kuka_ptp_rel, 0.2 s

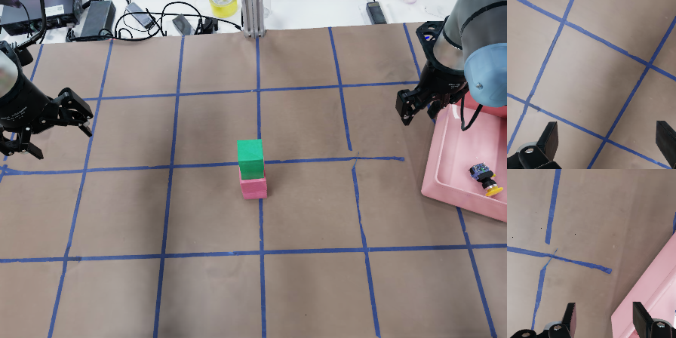R joints 80 -80 99 -108 -93 -23, 554 -346 192, -4 -4 -100, 22 -98 3, 55. L joints -77 -84 -102 -83 90 -15, 467 344 291, 0 0 -100, 47 -88 0, 87. Camera 175 -21 794, 41 4 -91, -2 -100 -5

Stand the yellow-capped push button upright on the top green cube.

R: PTP_REL {A1 -6.39, A2 -0.86, A3 2.84, A4 -1.65, A5 -0.51, A6 -8.09}
R: GRIP(56.3)
L: GRIP(87.5)
